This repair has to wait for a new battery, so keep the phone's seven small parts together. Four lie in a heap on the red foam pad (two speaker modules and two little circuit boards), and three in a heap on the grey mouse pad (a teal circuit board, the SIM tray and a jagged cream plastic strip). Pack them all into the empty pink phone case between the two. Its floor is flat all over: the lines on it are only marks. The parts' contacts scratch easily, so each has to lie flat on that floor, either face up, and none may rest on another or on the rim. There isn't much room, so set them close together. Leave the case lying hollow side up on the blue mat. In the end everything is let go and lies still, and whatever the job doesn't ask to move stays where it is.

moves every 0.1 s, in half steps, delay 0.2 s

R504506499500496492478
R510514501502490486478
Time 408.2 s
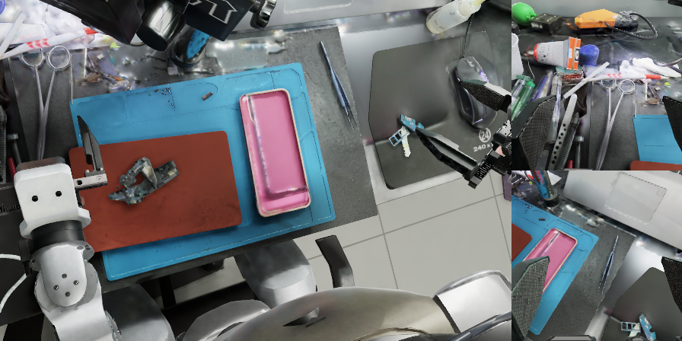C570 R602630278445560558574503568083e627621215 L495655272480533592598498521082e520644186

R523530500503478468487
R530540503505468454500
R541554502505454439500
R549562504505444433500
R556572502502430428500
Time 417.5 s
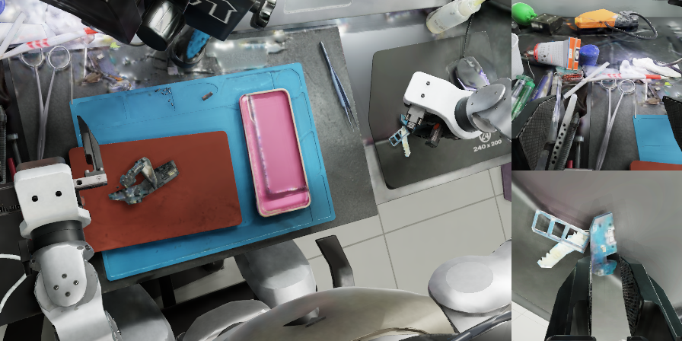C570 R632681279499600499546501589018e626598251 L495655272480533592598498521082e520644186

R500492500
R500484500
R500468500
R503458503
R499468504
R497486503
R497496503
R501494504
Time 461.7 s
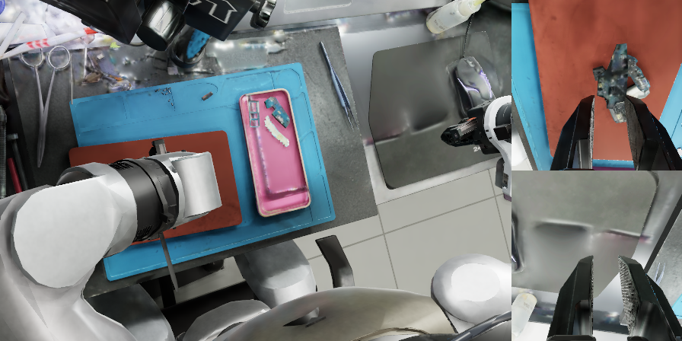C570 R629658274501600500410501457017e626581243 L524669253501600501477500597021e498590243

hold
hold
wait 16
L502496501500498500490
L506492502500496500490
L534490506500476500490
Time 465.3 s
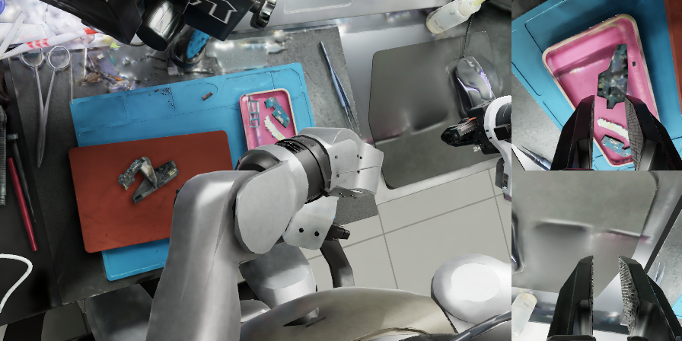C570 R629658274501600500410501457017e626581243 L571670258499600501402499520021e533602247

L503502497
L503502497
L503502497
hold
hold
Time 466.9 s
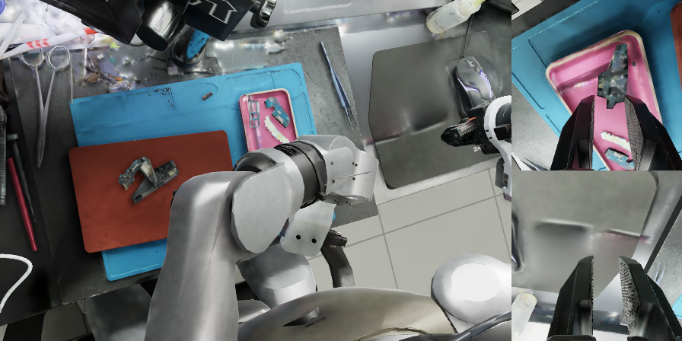C570 R629658274501600500410501457017e626581243 L571673256500600499402501520021e533604247

L497510503
L494508505
L497506503
L497506503
L497506503
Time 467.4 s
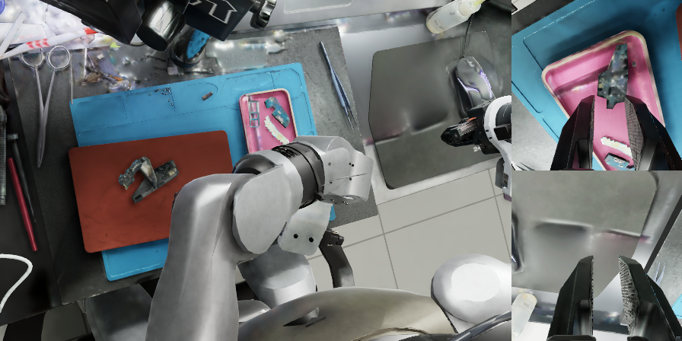C570 R629658274501600500410501457017e626581243 L571675256500600499402500520021e534605247

L496508505
L496506505
L496504505
L497502503
L497502503
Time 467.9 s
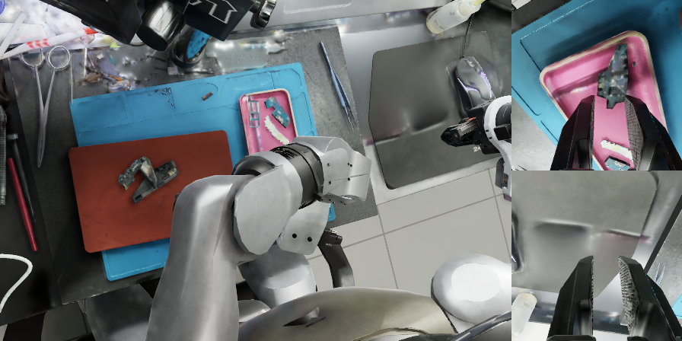C570 R629658274501600500410501457017e626581243 L571676256500600499402501520021e534606246

L497502503
L497502503
hold
hold
hold
hold
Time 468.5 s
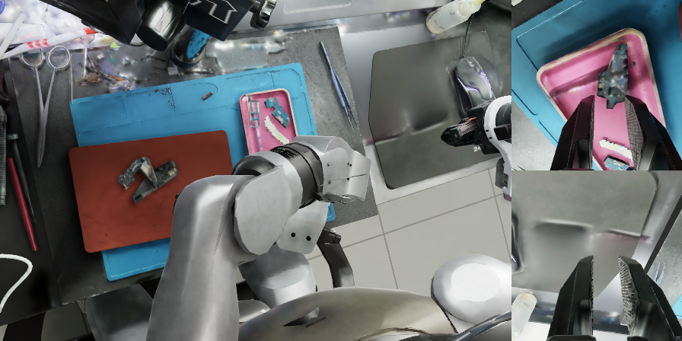C570 R629658274501600500410501457017e626581243 L571676256500600500402500521021e534606246

L500500500500500500514
L500500500500500500506
hold
hold
hold
hold
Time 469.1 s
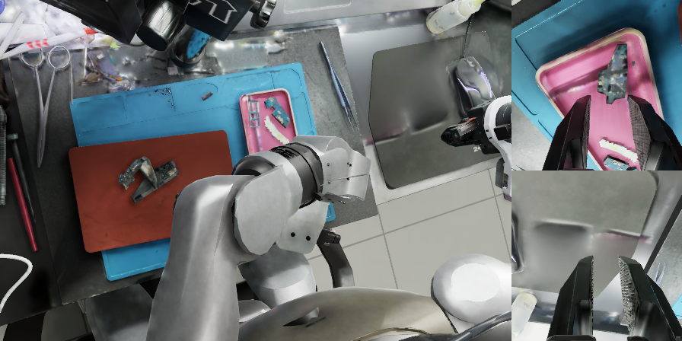C570 R629658274501600500410501457017e626581243 L571676256500600500402500521027e534605247

hold
L500482500
L500464500
L496454499498502499500
L490456497
L466468496497508495500
L444476498495514494500
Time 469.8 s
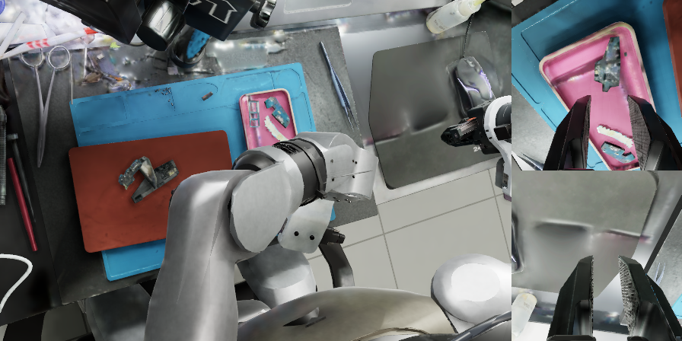C570 R629658274501600500410501457017e626581243 L570670257499600500402499522027e530602248

L419486499494524492500
L403492497494532492500
L384496498496536491500
L378498496495538490500
L376500495495538490500
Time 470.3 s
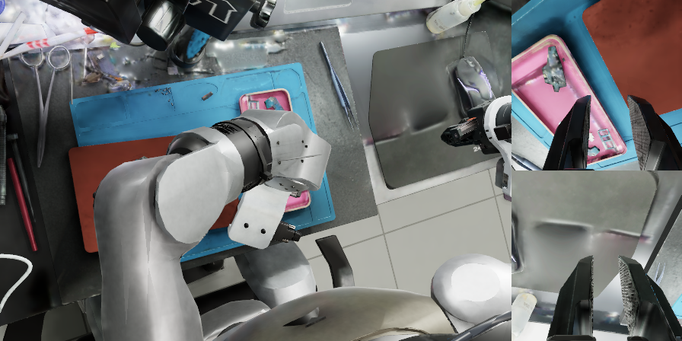C570 R629658274501600500410501457017e626581243 L551667258505600497406506534027e515597248

L379504494494538492500
L388510497496534493500
L402514501498532493500e442516469
L426514505501524496500e459516476
L445510509502518499500
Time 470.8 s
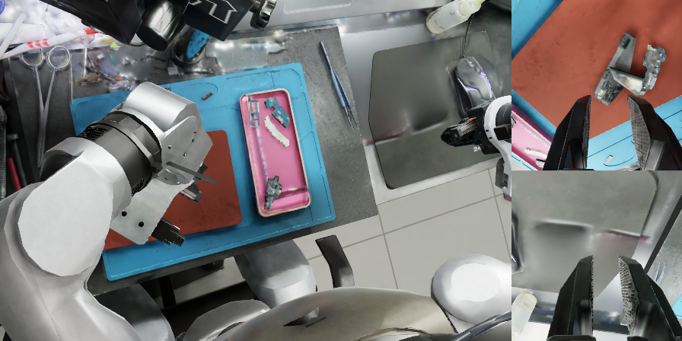C570 R629658274501600500410501457017e626581243 L526669257513599490418517555027e498595243

L474502511504510499500
L488500507
L497498503
L499496504
L499496504
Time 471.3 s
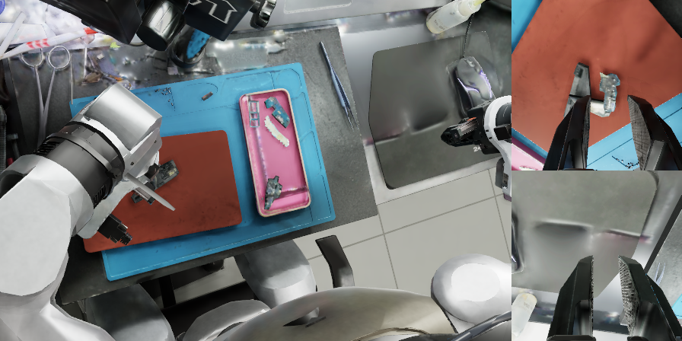C570 R629658274501600500410501457017e626581243 L520671257513599489423517561027e494597240

L499496504
L501496504
L501496504
L501496504
L499498504
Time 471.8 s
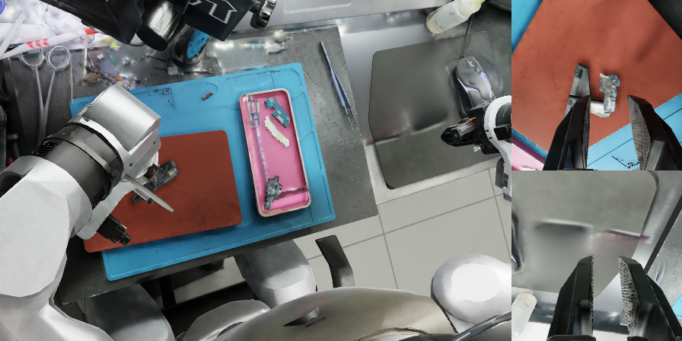C570 R629658274501600500410501457017e626581243 L520671258513599490423517561027e494597240

hold
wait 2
L502504501
L504508499500498500500
L504510499
L504514495
